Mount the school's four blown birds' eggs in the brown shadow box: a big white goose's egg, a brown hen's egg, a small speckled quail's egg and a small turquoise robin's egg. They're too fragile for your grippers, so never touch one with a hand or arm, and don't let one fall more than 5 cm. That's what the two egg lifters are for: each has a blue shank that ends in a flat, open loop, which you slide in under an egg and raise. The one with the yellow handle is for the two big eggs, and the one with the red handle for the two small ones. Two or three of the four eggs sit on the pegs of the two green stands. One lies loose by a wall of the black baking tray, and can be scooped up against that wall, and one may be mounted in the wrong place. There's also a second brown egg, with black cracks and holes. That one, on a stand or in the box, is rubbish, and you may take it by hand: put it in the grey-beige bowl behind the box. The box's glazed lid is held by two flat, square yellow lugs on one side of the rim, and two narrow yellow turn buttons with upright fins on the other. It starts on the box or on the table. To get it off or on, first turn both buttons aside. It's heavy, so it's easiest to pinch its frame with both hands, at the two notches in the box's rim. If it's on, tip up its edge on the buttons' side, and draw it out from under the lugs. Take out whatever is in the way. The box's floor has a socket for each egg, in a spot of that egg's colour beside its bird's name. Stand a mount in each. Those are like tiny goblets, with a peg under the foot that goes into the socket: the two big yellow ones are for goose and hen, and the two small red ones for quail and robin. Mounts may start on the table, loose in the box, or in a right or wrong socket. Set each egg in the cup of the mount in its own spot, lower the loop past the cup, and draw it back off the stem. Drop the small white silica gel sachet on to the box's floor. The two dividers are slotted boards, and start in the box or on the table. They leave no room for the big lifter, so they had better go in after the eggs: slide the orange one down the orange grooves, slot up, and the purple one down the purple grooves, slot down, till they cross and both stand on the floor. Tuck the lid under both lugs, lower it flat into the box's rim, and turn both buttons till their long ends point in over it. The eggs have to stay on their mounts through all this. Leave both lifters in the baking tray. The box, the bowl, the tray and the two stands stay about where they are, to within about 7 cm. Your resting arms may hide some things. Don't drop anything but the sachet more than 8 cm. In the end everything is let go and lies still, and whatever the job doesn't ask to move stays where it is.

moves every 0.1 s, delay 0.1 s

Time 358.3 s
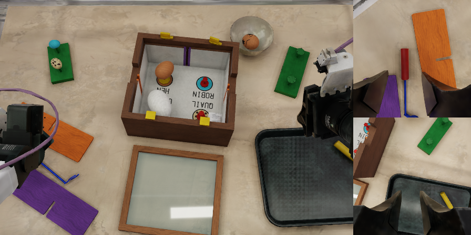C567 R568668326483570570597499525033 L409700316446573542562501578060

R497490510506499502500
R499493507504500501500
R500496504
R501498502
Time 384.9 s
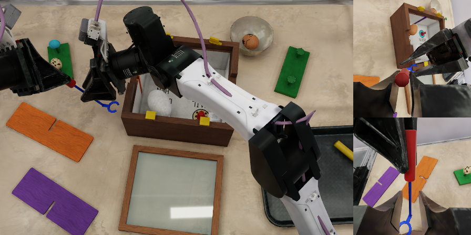C567 R448667337405526484490525596029 L442656341560553560577441476017

R500502499
hold
hold
hold
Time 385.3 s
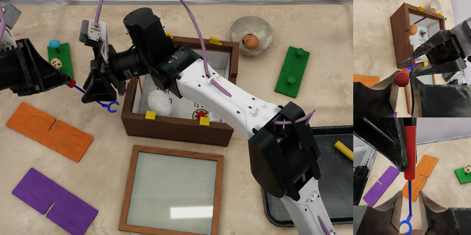C567 R449667337405527484490525596029 L442656341560553560577441476017

R510497503
R521494506
R534491507500501500500
R544481507502502501500
R535470502504501503500
R531463497507503503500
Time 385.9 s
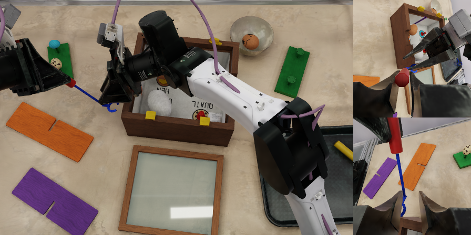C567 R458674340406531486496532595029 L442656341560553561577441476017

R528465493507505502500
R531474488505508500500 L496494503500498500490
R533477494506511499500 L491487506500496501490
R533477500507513499500 L479486515500491502490
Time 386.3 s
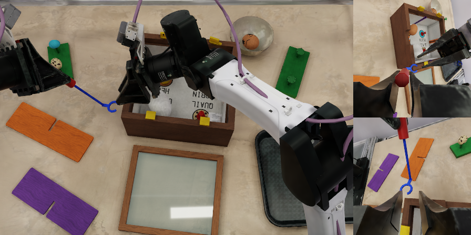C567 R468671337406533491502532595029 L442656341559553560577441476017

R532476505508514499500 L469485524500486504490
R525477505507511500500 L466492526499485504490
R522479504506511500500 L463503528496483504490
R522481503506510500500 L461510530494482504490
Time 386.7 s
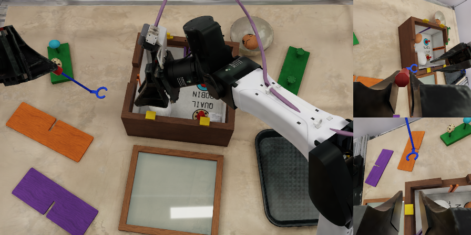C567 R478669337407538502514530595029 L435650346551553567582445481017

R523483501505511499500 L460510530495481504490
R524481502505511499500 L457510533496480504490
R524479503505511499500 L456510533497479504490
R524481502505511499500 L457508535499479504490
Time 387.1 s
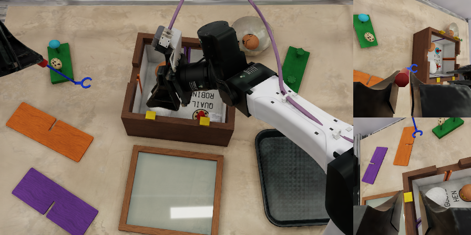C567 R485669336409541511524528593029 L425653352538559571586449496017

R525484501504511498500 L455509537500479505490
R526487499503511498500 L454509538501479506490
R526487499502511498500 L453508539502479506490
R527488499502511498500 L452510539502479506490
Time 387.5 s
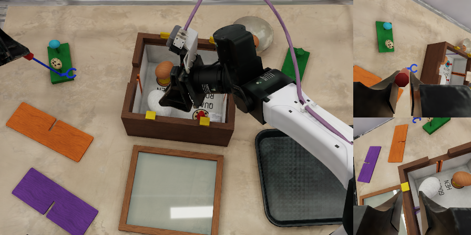C567 R493668336412544520533525591029 L415658359523563574588453513017

R527488499502511498500 L451511539503478506490
R527488499502511497500 L451511539503478506490
R526489499502511497500 L451513539503478506490
R526489499502511497500 L451513539504478507490
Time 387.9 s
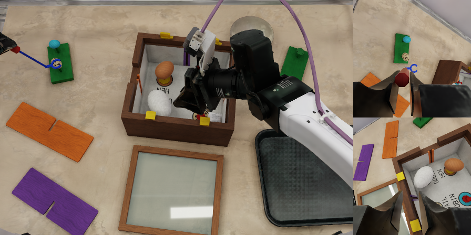C567 R501667335416547528543524587029 L404663367507566575587459528017

R527491498501511497500 L451514538504478507490
R531492498501513497500 L452518536504479507490
R534491498501514496500 L453520536504480506490
R527491498502511497500 L461514529505483505490
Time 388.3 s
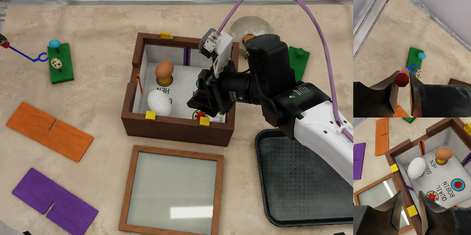C567 R509667335422550536552522582029 L394670375491567574584465542017

R528491498502512497500 L473513524505487504490
R531493498502513496500 L483510519506491503490
R537495496501515495500 L491509517506493502490
R540493497501516495500 L497515514505494501490
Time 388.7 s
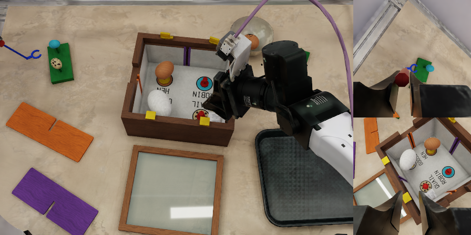C567 R518667334428553545562519576029 L388675379482566573581467549017

R541492497501516495500 L502521510503495500490
R541494497501516495500 L506524508501496500490
R541496496500516494500 L505517509502497500490
R541497495500516494500 L502511510502497500490
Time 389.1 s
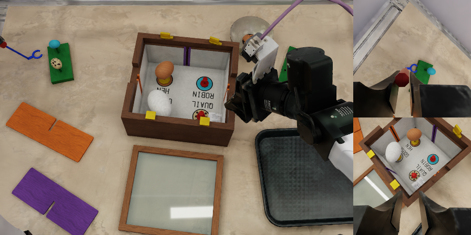C567 R530666333439557555574515566029 L389678380480565574580467550017

R540497495500515494500 L498509509502496500490
R541497495500515494500 L496509508502496500490
R541497495500515494500 L497509508502497500490
R541497495501515493500 L497510508502497500490
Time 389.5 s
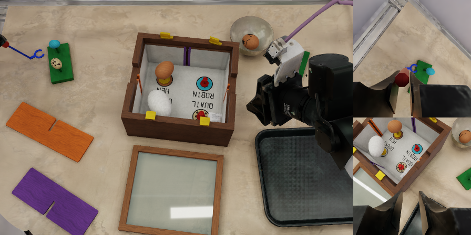C567 R542666332451560563583512554029 L389678380480564574580467550017

R541497495501515493500 L498510506
R540497495501515493500 L499508504
R530497497501511494500 L500502502
R526498497501509495500 L500498501
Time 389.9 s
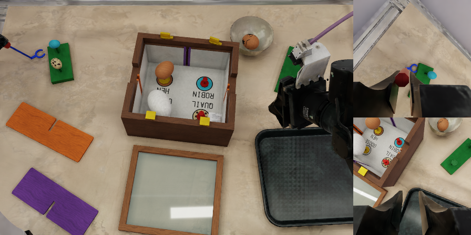C567 R554665330464563569591508541029 L389681382478564574579466552017

R523498497501508495500 L500497500
R522497497502507495500 L500497500
R520496497502507495500 L501498499
R517495498503505496500 L501498499
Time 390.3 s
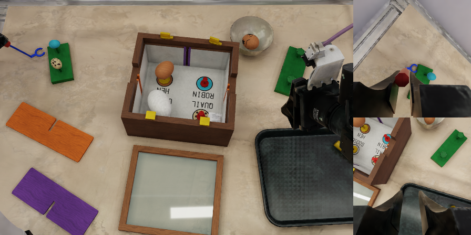C567 R560666330472565570594505533029 L389681382478563575578466552017

R515495499502504496500
R514496499502504496500 L500498499
R513495499502504496500
R512494500503504497500
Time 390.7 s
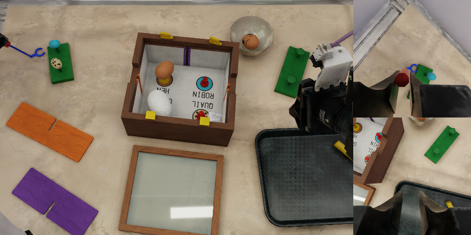C567 R564666329476566571596503529029 L389681382478563575578466552017

R512494500503504497500
R509494500503502497500
R506495500503501498500
R504495500502500498500
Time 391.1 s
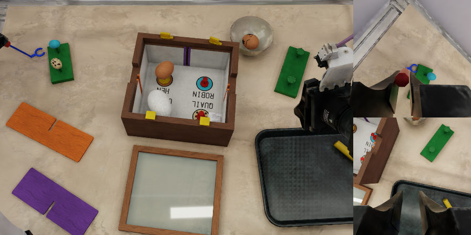C567 R566666329479566572597502526029 L389681382478563575578466552017

R503495500503500498500
R502494501503500498500
R502494501503500498500
R502494502
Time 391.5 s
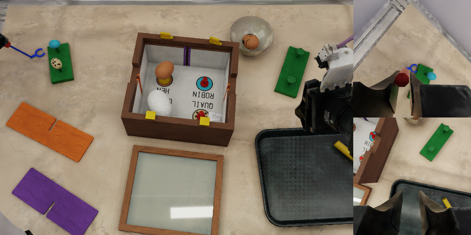C567 R567666328480566572597501526029 L389681382478563574578466552017

R501496502 L500498500
R501497502 L500497500
R500497502 L500498500
R500497502 L500498500
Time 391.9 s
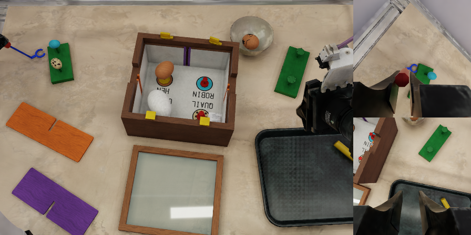C567 R567666328481566573597500526029 L389681382478563574578466552017

R500497502 L500498500
R499497502 L500498500
R499497502 L500498500
R500497502 L500498500
R499497502 L500498500
R499498501 L500498500
R500498501
R500498501 L500498500
L500498500
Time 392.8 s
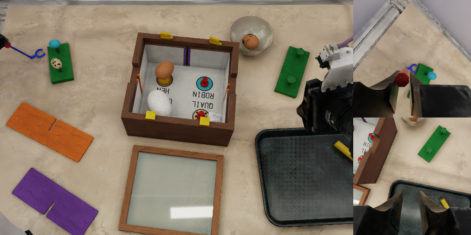C567 R567665329481565573597499526029 L389681382478563574578466552017

hold
hold
hold
hold
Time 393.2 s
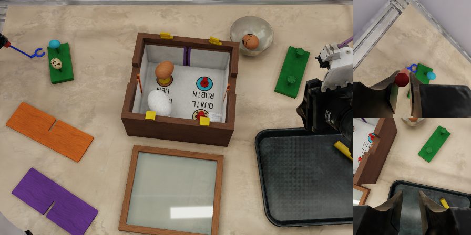C567 R567665329481565573597499526029 L389681382478563574578466552017

hold
hold
L500501499
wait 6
L503499502
L507499503500502500490
L511500504
L514500504500503500490
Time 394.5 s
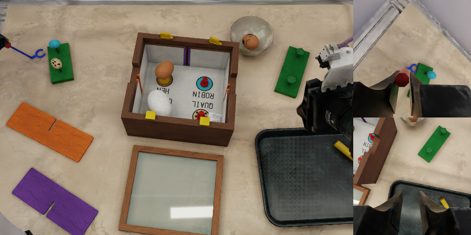C567 R567665329481565573597499526029 L389681382478563574579466552017

L515499504500503500490
L515500504500503500490
L514500504500503500490
L514500504500503500490
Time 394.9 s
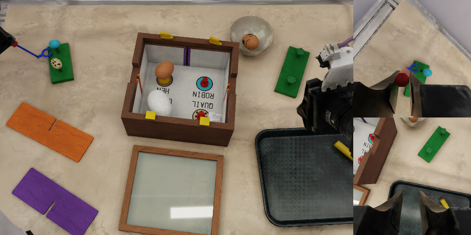C567 R567665329481565574597499526029 L394681383481563575580466549017

L510499503
L509500503
L509500502500502500490
L509499502
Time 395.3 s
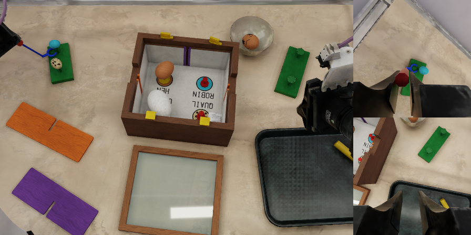C567 R567665329481565574597499526029 L397681383482563575581466547017

L510500503500502500490
L510500503500503500490
L509499502
L506499502
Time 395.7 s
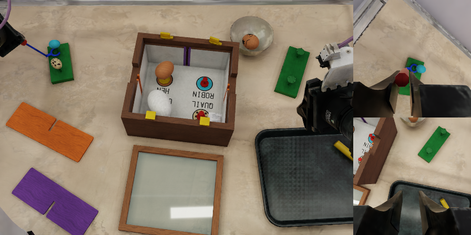C567 R567665329481565574597499526029 L399681384484563576582466546017

L504500501
L503500501
L502500501
L502499501
L502499501
L502499501
hold
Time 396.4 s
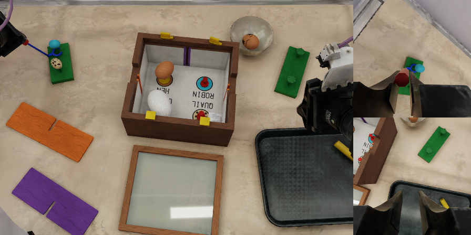C567 R567665329481565574597499526029 L400681384484563576582466545017

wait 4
L500496500
L500492500502500500490
L500488500
L500484500503500501490
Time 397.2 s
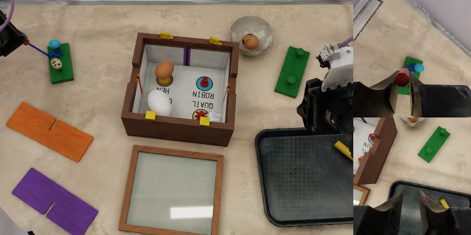C567 R567665329481565574597499526029 L400681384485563576583466545017

L499482500504500501490
L500481499504500501490
L500481499504500501490
L500482499504500500490
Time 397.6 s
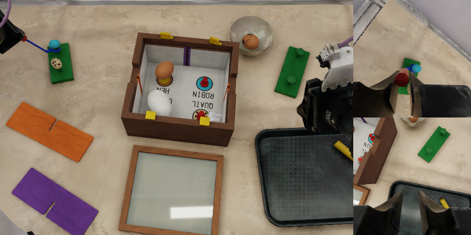C567 R567665329481565574597499526029 L400676384484561578583466544017

L500479499503499500490
L500477498
L505474498497499499490
L511470497493499498490
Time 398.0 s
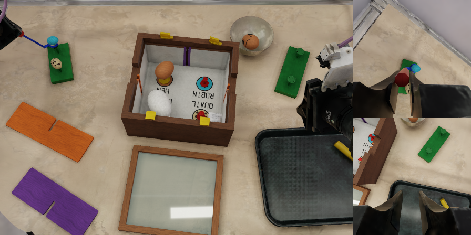C567 R567665329481565574597499526029 L401671384484559579583465543017

L524471495493502498490
L535482491493505498490
L529503488492504497490
L531503487492505497490
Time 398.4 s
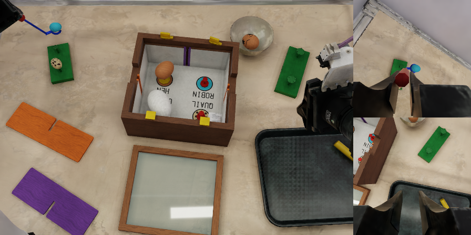C567 R567665329481565574597499526029 L408660385488559580586466539017

L532493489496506498490
L532486491498507498490
L539480492500508499490
L540477493500509499490
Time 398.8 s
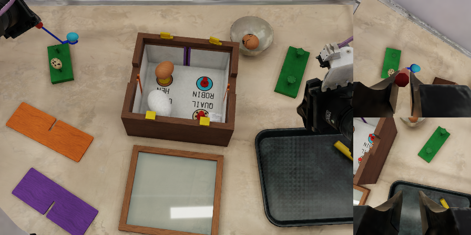C567 R567665329481565574597499526029 L418660382494563577588467534017

L536481493500508499490
L538484493499509499490
L539487492498509499490
L537488492498509499490
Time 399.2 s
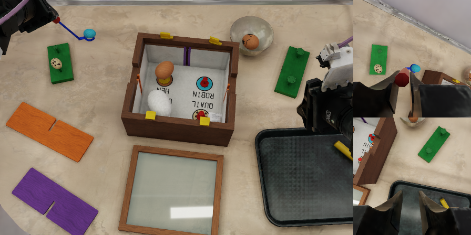C567 R567665329481565574597499526029 L430654381501562578591467526017

L540489492499510499490
L542493492498510499490
L535495493498509499490
L535494494498509499490
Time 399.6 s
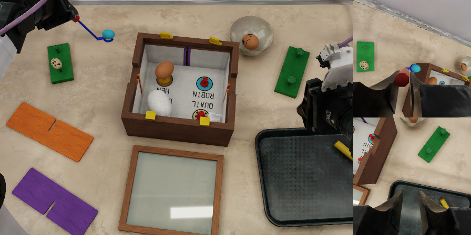C567 R567665329481565574597499526029 L443651379509562578593467516017

L533497496498509499490
L538501495497510500490
L545505495497511500490
L539510497496510500490
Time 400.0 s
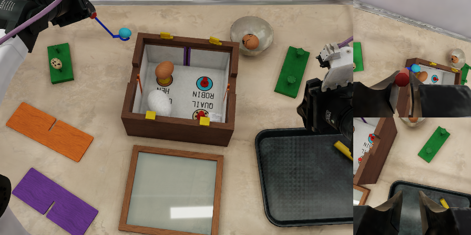C567 R567665329481565574597499526029 L454645377516560578594466507017

L540516499495510500490
L539521500494509501490
L538521500494509501490
L543521498494510501490
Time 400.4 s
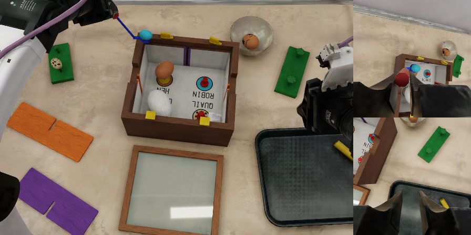C567 R567665329481565574597499526029 L467644376524560577594466497017

L544520498495511501490
L540519499496510501490
L542522499495510501490
L544523498495510501490
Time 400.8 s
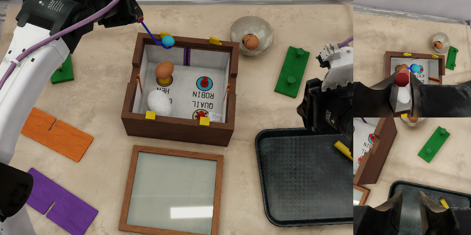C567 R567665329481565574597499526029 L480645374531560573593466488017

L541522500496510501490
L543524498495510501490
L544525497495511501490
L540523499496509501490
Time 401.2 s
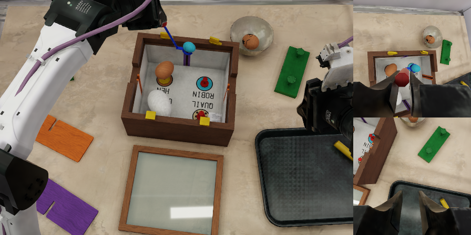C567 R567665329481565574597499526029 L492647373538560570592466479017

L533533499495508501490
L526542501495506501490
L516549505496504501490
L511553508496502501490
